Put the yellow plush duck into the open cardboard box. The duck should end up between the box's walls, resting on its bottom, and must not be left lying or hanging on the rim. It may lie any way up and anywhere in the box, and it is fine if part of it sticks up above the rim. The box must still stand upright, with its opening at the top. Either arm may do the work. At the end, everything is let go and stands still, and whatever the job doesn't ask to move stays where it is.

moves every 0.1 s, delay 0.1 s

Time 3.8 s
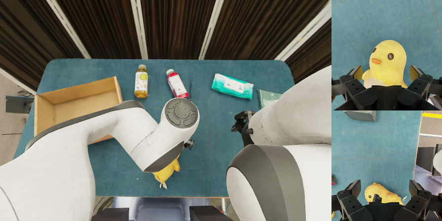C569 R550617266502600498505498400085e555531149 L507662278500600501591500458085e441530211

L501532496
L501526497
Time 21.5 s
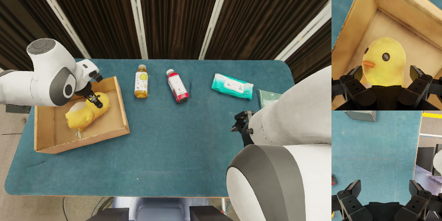C569 R550617266502600498505498400085e555531149 L420668325501600499573499432085e418539228

L501500502
L500500502
L500500502
L500500502
L500500502
hold
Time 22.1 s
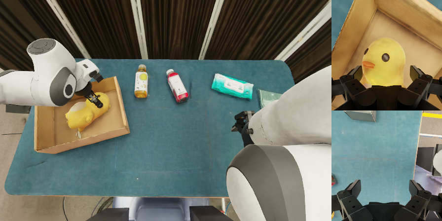C569 R550617266502600498505498400085e555531149 L420668325501600499573499432085e418539228

hold
hold
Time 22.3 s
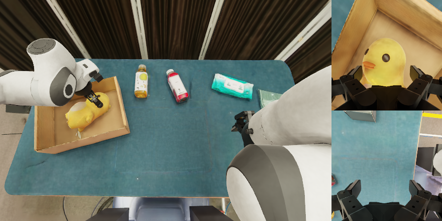C569 R550617266502600498505498400085e555531149 L420667325501600499573499432085e418539228

hold
L500487501
L500474501
L499455500
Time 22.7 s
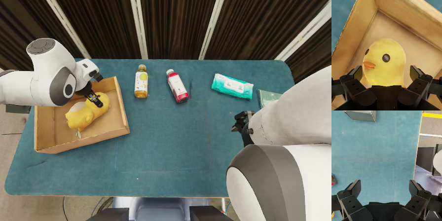C569 R550617266502600498505498400085e555531149 L420667325501600500573499432085e419538227

L499440498
L499437497
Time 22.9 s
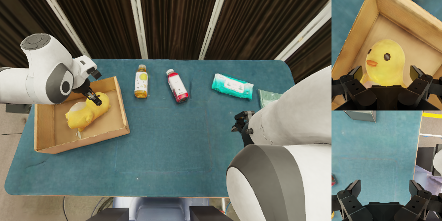C569 R550617266502600498505498400085e555531149 L420661326501600501574500432085e420536224

L499441497
L500461497
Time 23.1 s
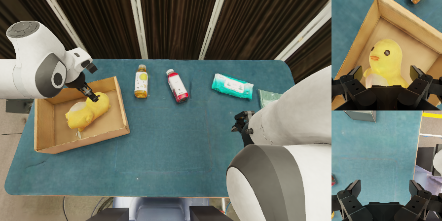C569 R550617266502600498505498400085e555531149 L420651326501600501573500432085e421534220

L500481498
L500496498
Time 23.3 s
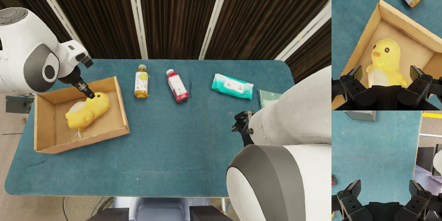C569 R550617266502600498505498400085e555531149 L420644326500600502573501432085e422532216

L500503499
L500503499
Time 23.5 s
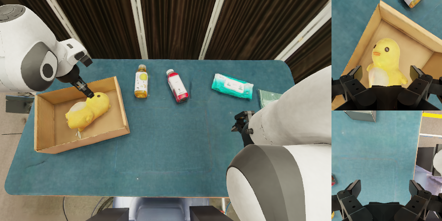C569 R550617266502600498505498400085e555531149 L420643325500600502573501432085e423531215

L500503499
L500503501
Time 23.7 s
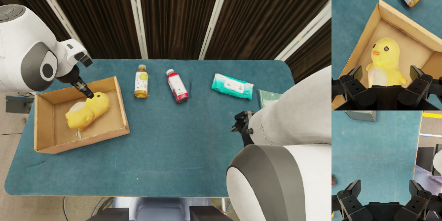C569 R550617266502600498505498400085e555531149 L420643325500600501573501432085e423531215

L500502502
L500501504
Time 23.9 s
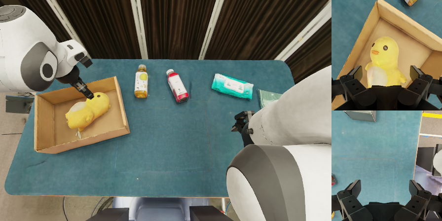C569 R550617266502600498505498400085e555531149 L420644324500600500573500432085e423531216

L500500504
L500500503
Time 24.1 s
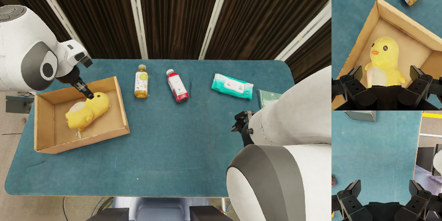C569 R550617266502600498505498400085e555531149 L420644325501600500573499432085e422532216

hold
hold
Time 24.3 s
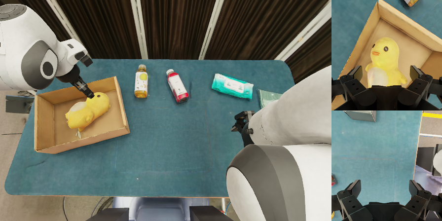C569 R550617266502600498505498400085e555531149 L420644325501600499573499432085e422532217

hold
hold
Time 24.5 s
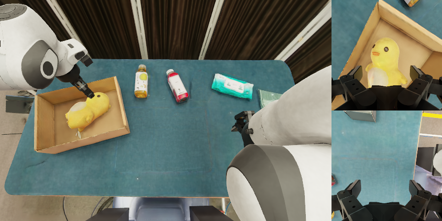C569 R550617266502600498505498400085e555531149 L420644325501600499573499432085e422532217

hold
hold
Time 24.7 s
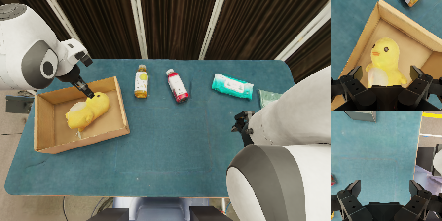C569 R550617266502600498505498400085e555531149 L420644325501600499573499432085e422532217

hold
hold
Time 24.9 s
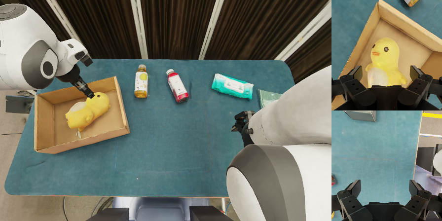C569 R550617266502600498505498400085e555531149 L420644325501600499573499432085e422532217

hold
hold
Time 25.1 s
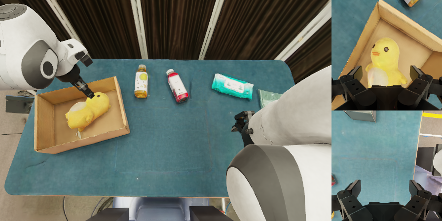C569 R550617266502600498505498400085e555531149 L420644325501600499573499432085e422532217

hold
hold
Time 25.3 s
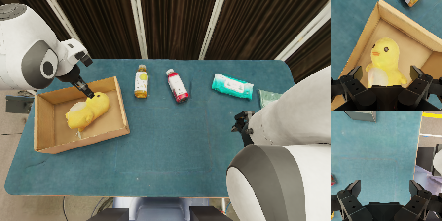C569 R550617266502600498505498400085e555531149 L420644325501600499573499432085e422532217

hold
hold
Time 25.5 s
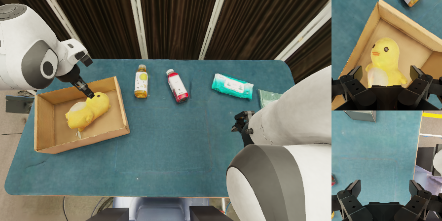C569 R550617266502600498505498400085e555531149 L420644325501600499573499432085e422532217

done
